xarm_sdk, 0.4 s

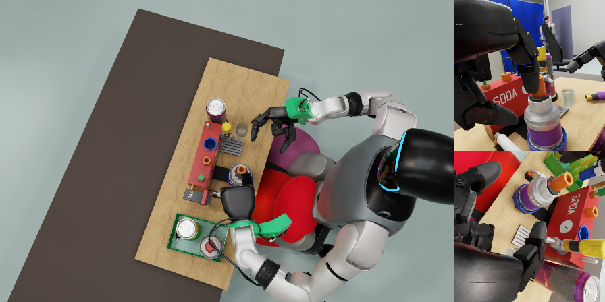R 255 -61 150, 6 95 -31, 99 -9 -7, 75, tips -4 40 135, -6 127 128, -42 41 60. L 270 86 142, 21 -38 -90, -16 90 -41, 32, tips 4 -64 131, 0 -105 126, -42 -41 59. Camera 259 236 1110, 9 -24 -97, -93 -36 0
right.set_servo_cartesian([254.8, -60.9, 149.6, -167.7, -71.5, 73.3])
right.set_gripper_position(680)
right.move_thumb(-3.6, 39.8, 135.5)
right.move_index(-5.8, 127.0, 128.5)
right.move_middle(-42.2, 41.3, 59.8)
left.set_servo_cartesian([269.7, 85.5, 141.7, -155.4, 7.6, -166.7])
left.set_gripper_position(293)
left.move_thumb(3.5, -64.3, 130.6)
left.move_index(0.0, -105.5, 125.9)
left.move_middle(-42.4, -40.7, 59.1)

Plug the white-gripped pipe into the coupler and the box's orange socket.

right.set_servo_cartesian([279.5, -133.7, 213.0, -177.6, -84.8, 75.6])
right.set_gripper_position(735)
right.move_thumb(-3.3, 40.6, 135.5)
right.move_middle(-42.2, 41.3, 59.7)
left.set_servo_cartesian([289.3, 112.3, 70.0, -147.1, 21.3, -160.4])
left.set_gripper_position(356)
left.move_index(0.2, -104.7, 125.7)
